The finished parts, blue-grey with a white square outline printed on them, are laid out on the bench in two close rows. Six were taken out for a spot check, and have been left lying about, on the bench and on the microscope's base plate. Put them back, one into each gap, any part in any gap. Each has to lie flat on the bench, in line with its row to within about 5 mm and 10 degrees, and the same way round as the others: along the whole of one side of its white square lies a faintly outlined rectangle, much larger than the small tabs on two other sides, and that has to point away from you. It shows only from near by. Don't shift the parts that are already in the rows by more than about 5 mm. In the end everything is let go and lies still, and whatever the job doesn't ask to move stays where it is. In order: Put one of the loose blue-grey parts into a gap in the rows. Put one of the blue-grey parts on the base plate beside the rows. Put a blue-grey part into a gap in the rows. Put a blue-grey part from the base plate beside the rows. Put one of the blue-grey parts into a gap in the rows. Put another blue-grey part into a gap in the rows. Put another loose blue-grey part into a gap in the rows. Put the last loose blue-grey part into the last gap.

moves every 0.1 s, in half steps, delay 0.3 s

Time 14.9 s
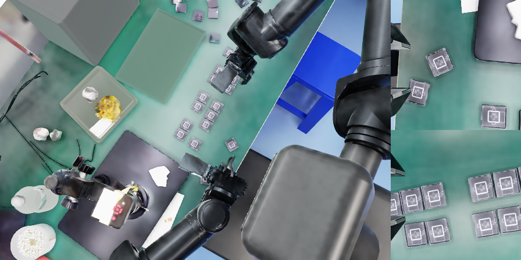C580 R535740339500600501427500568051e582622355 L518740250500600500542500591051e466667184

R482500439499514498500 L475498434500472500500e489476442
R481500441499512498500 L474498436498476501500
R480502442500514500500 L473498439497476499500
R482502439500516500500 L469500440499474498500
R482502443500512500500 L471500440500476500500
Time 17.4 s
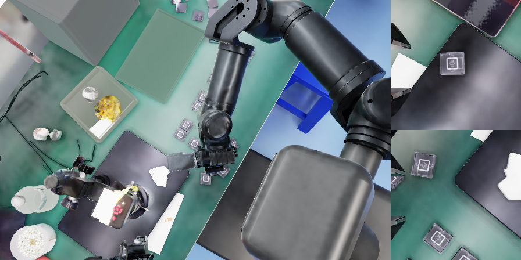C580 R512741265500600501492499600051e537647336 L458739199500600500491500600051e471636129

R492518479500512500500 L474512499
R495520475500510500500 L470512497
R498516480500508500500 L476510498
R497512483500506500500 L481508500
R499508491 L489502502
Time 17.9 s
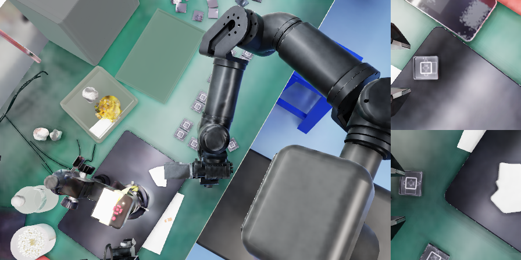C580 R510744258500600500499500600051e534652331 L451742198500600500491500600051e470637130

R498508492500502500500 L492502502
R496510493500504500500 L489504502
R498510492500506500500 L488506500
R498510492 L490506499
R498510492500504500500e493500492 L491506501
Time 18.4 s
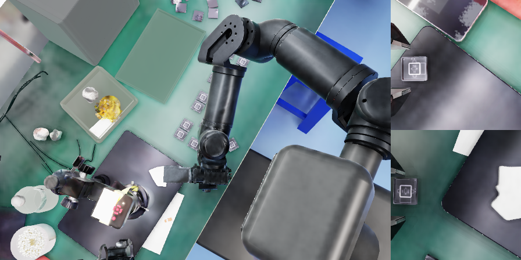C580 R510747255500600500503500600051e533655328 L447744197500600500491500600051e469638132

R499506494 L496502500
hold
hold
hold
R498506501 L502506503
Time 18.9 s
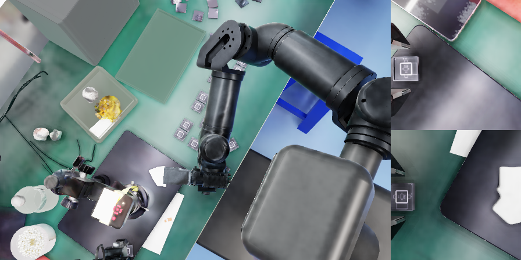C580 R509749254500600500507500600051e532656327 L445745197500600500490500600051e469638133

R498510501 L502512503
R500512500 L501514502
R502512499 L501514497
R502514499 L501514497
R502510499 L501510497
R503508498 L499508498
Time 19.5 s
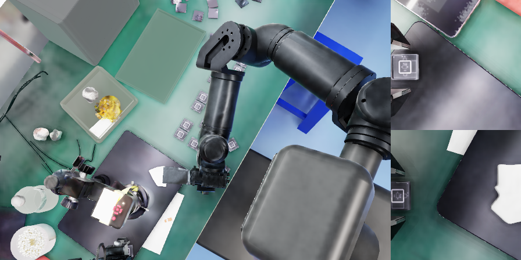C580 R509750254500600500507500600051e532656326 L445747198500600500490500600051e468639134

R503508498 L499508498
R502506499 L500506500
R502504499
hold
hold
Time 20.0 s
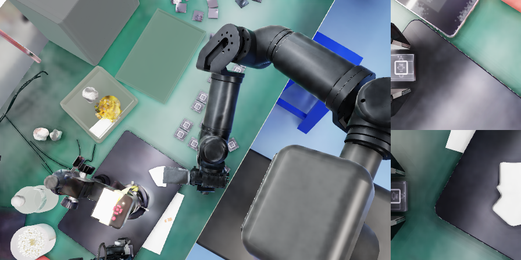C580 R509752254500600501507499600051e532657325 L446749197500600500490500600051e468640135

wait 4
R500500500500500500494 L500500500498498501494
R500500500500500500494 L500500500500498500494
R500500500500500500489 L503500501500500500489
R500500500500500500489 L502500499500500500489
R500500500500500500489 L502500499500500500489
R501500502500500500489 L500500500500500500489
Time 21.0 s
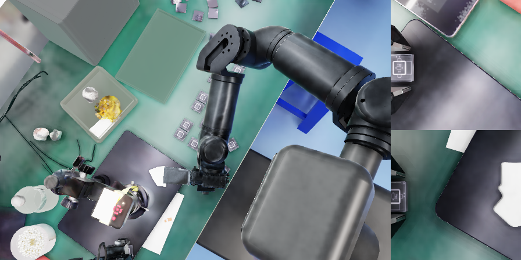C580 R509753254500600500507500600046e532658325 L445749197500600500490500599046e468640135

R501500502500500500489 L500500500500500500489
R501500502500500500494 L500500500500500500489
R501500502500500500494 L499500498500500500494
R501500502500500500494 L499500498500500500494
R501486502500492500504 L500486500500498500494
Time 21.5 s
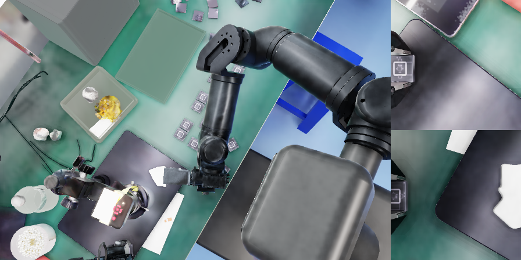C580 R509753253500600500507500600038e532657325 L445749198500600500490500599035e468640135

R501472502500482500500 L500472500500496500504
R492460514500472500500 L511460507500494500500
R486454527499464503500 L522452513501494502500
R480458540499468503500 L545460520503496501500
R479464550501474502500 L558470524503496501500
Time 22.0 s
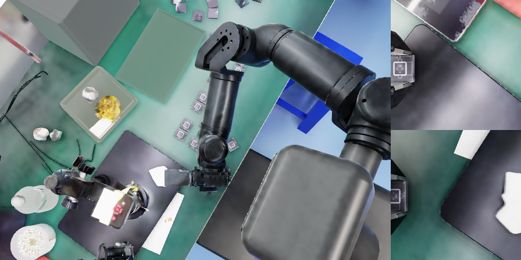C580 R510750254501600500497500600038e531655326 L447746197501600499488501599035e469639133

R482476536502486503500 L546484519
R484484535502486503500 L550494517502498499500
R490486538500480500500 L559498516500496500500
R484486540501484502500 L564500518
R482490541501486502500 L565502519501498497500
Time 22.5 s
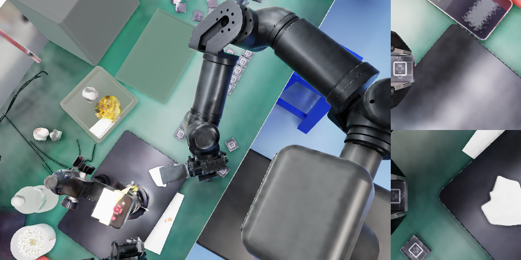C580 R508742264501600500472501596038e529643331 L457739201499600500483500599035e471638130

R485494546500482500500 L569500522499496498500
R485494541501484502500 L566500521e504530507
R485494541501484502500 L564500525502498499500e506534510
R486496543500480500500 L566502528
R485496541501484502500 L565500527501498497500
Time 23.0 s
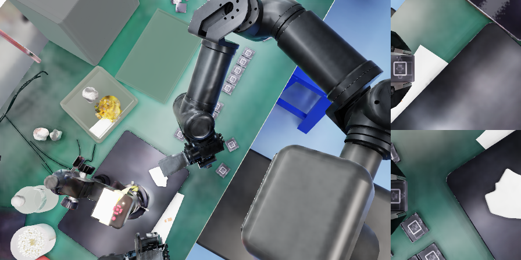C580 R506740273501600500458501591038e529637333 L472739205500600499480501598035e471641131

R487496540501486502500 L561500529
R489498544500482500500 L563500535502498499500
R487498540501484502500 L559500532502498496500
R487496540501484502500 L557502538501498497500
R488498542500482500500 L552500548500496500500
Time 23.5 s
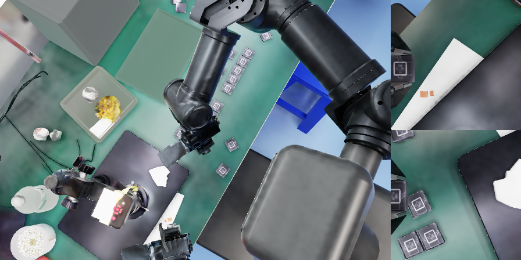C580 R503740285501600500441501581038e531633336 L487739213498600499477500597035e471652138

R489498537500484500500 L552500544
R490500538500484500500 L545502545502498499500
R491502543500480500500 L542502554
R491502540501484502500 L540502551501498497500
R492510533501486502500 L536506553502496499500
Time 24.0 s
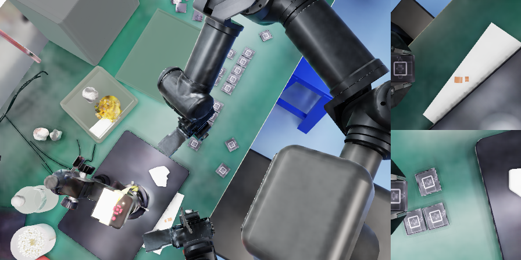C580 R501741295501600500429501571038e532629338 L499739223499600500473500596035e470663152

R491516528498484501500 L534510557e497526593
R494516525500486500500 L532510553500498500500e493514590
R494514522500490500500 L518516543
R493512516500492500500 L514524531500498500500
R495510512500492500500 L513524522
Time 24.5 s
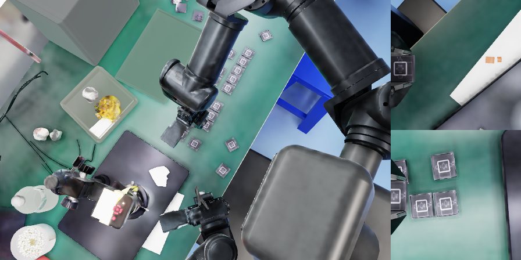C580 R499744304500600500419500559038e534627339 L509740236500600500470500596035e471671169

R495508508498492501500 L510518520e501502537
R494506506 L509514518500498500500e496496537
R495502503 L501506513
R497502502500498500500 L499508510501498502500
R497504502 L500510507
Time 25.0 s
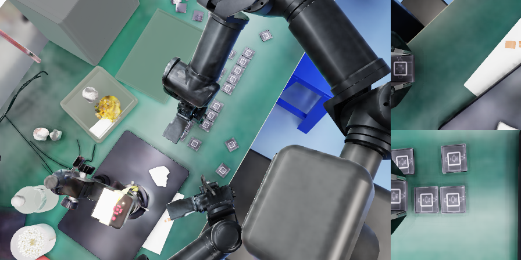C580 R499747307500600500416500554038e534627339 L513745242501600499469501595035e472674178

R495506503500496500500 L504510507
R496506500 L505510509500496500500e500500519
R497506499498496501500 L503510510e501498521
R497504499 L499506510
L499504505
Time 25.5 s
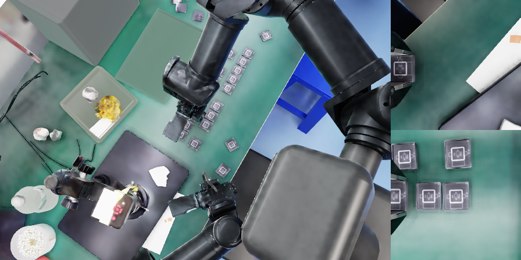C580 R498748309500600501415500552038e534627339 L514748243501600499467501594035e473674182

hold
hold
hold
hold
hold
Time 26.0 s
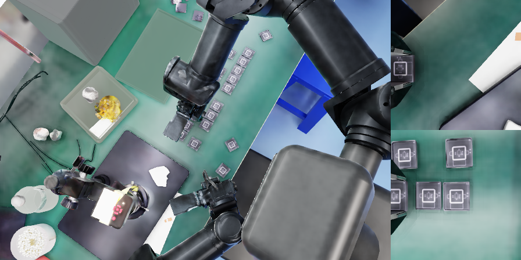C580 R498749309500600500414500551038e533627339 L514749244500600500467500594035e473675184

R499506498 L498506501
R499512498 L498510501
R501512497 L499510498
R501512497 L499512498
R499514498 L499514498
R502512499 L499508498
R502508499 L497506499
R502508499 L498506501
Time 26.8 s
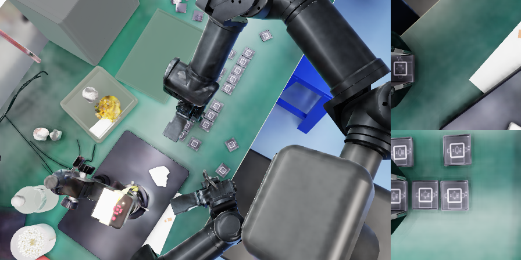C580 R497751309500600500414500551038e533629338 L514751244500600500467500594035e474675183

R501506497 L497504499
R501504497
hold
hold
hold
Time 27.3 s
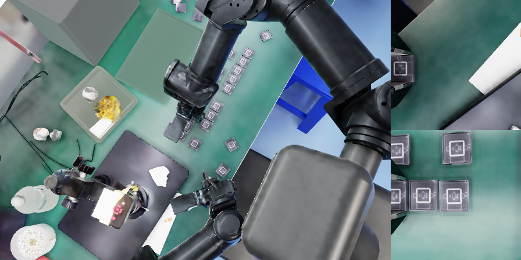C580 R497753309500600500414500551038e533630338 L514753244500600500467500594035e474676183

R502500499500498500514 L500500500500500500518
R500500500500498500514 L500500500500500500518
R500500500500500500511 L500500500500500500513
hold
hold
hold
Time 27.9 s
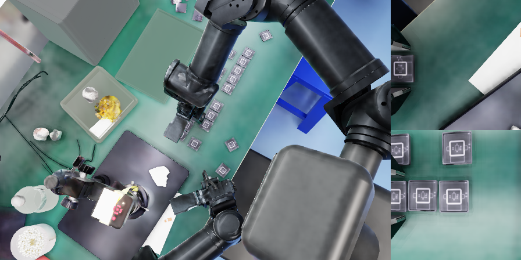C580 R498753309500600500414500551051e533630338 L514753244500600500467500594051e474676183

hold
R500486500 L500486500
R500472500 L500472500
R500458488501490502500 L490460492
R502454476501478502500 L483458480
R508456458500474500500 L474464469
R512460446502476499500 L471468464
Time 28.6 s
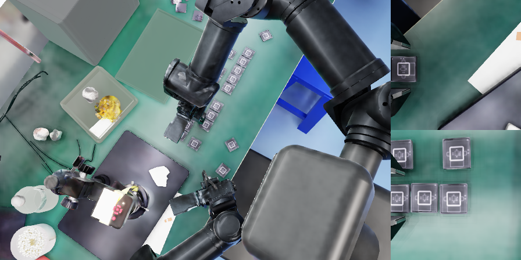C580 R498750308500600500413501550051e533628338 L513749244500600499467501594052e473674182

R509470453500482500500 L477478469
R508482447501482502500 L474478469
R513490439501478502500 L469474460
R514494438499480498500 L469478463
R515498442500482500500e478518478 L469478460e480458454
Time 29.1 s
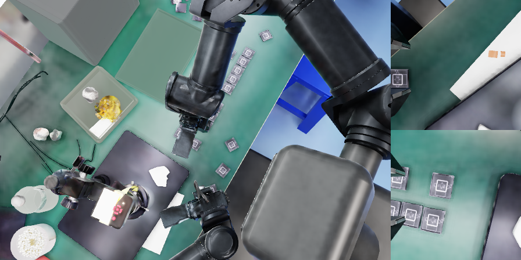C580 R501740296500600501405500531051e528621335 L507741235501600500467501594052e467667173

R517500434500478500500e476524472 L465474453e482450443
R518502436499480498500 L467476459
R516502437500480500500 L467476459
R517502431500478500500 L465474453
R517502439497482499500e482530474 L467478459
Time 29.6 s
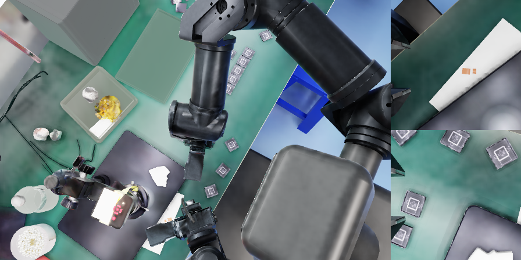C580 R504739280500600501401500514051e522624328 L498735225500600500467500594052e463657159

R515500440499482498500e486534473 L469478463
R522502431499480498500 L469476460
R519502435497480499500 L471478466
R520506439499480498500 L474490471
R519508438500480500500e487544459 L475500473
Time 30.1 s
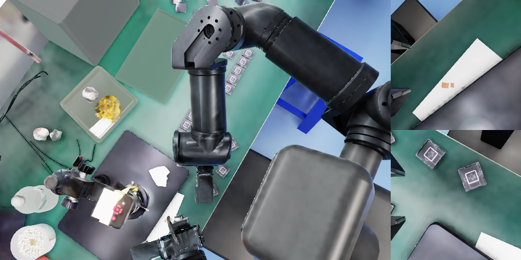C580 R507740267500600501400500498051e517629321 L491730215501600499467501594052e464648145

R517508439500482500500e493550465 L477502474
R523518449498484497500 L481506479
R517524462499484498500 L485510483
R511522475500488500500e501534483 L489510486
R511518479499490498500e509540492 L493508488
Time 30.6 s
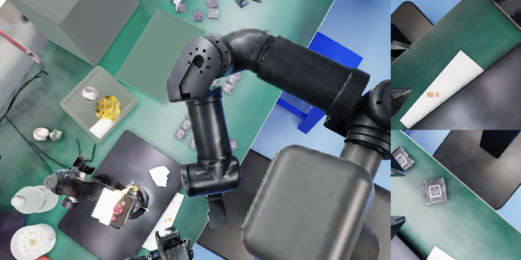C580 R511741252499600500402499481051e513637311 L485729208500600500467500594052e469641134

R515516482499492498500 L494506490
R511510491 L496504493
R508508493501496497500 L497504495
R505510492 L497506495
R507512491502496499500 L496506493
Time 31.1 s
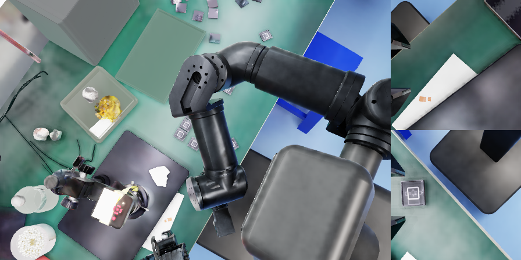C580 R513746246499600500404499472051e513644306 L483731205500600500467500594052e471639131

R507512491 L496506493
R508512490499496498500 L497506495
R506508494 L498504497
R506504499
hold
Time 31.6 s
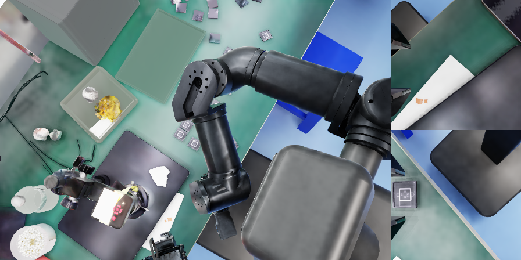C580 R513748244499600500405500468051e514648305 L482732204500600500467500594052e471639130

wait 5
R500508500
R500512500
R503512501
R502512499
R500514500e512520505
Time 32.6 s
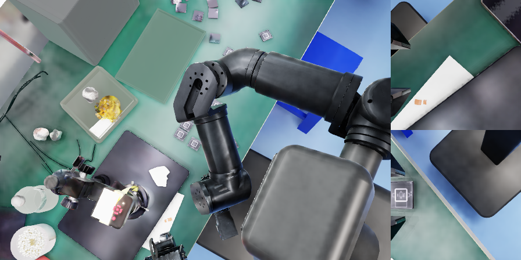C580 R513749244500600500405500467051e515649305 L482733204500600500467500594052e471639130

R502510499e513520506
R505508501
R501508502
R499504503
hold
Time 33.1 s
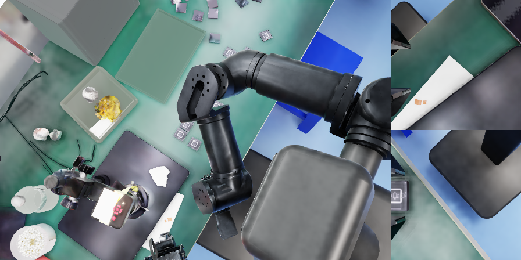C580 R514752244500600500406500467051e516653305 L482733204500600500467500594052e471639130

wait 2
R498500501500500500494
R498500501500500500494
R498500501500500500489
R500500500500500500489
R500500500500500500489
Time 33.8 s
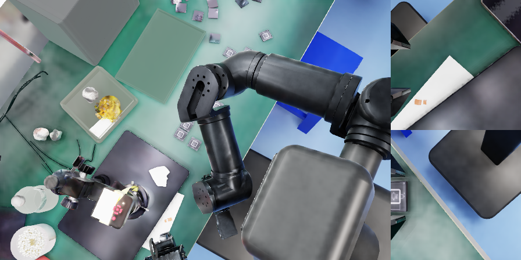C580 R514753244500600500406500467047e516653306 L482733204500600500467500594052e471639130

R498500501500500500489
R498500501500500500489
R500500500500500500494
R500500500500500500494
R500486500500500500494
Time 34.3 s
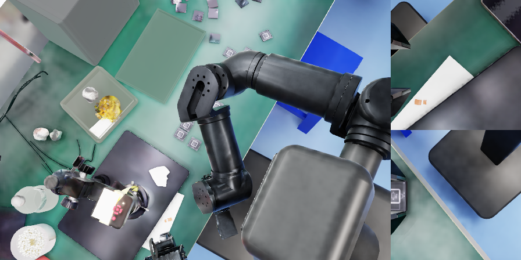C580 R514753244500600500406500467038e516653306 L482733204500600500467500594052e471639130

R500472500500500500504
R495460515500516500500
R493456527501532502500
R490460541498536501500
R494464548496532500500
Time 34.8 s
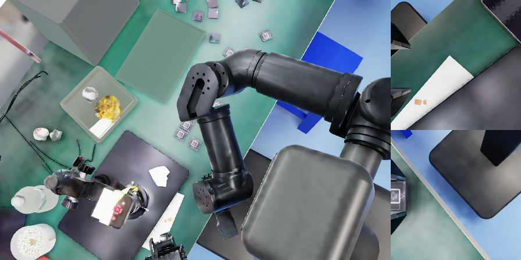C580 R514749245501600501405501469038e517652307 L482733204500600500467500594052e471639130

R490472546498524501500
R494484548499524498500
R489492560499528498500
R488496563500526500500
R488498563500526500500
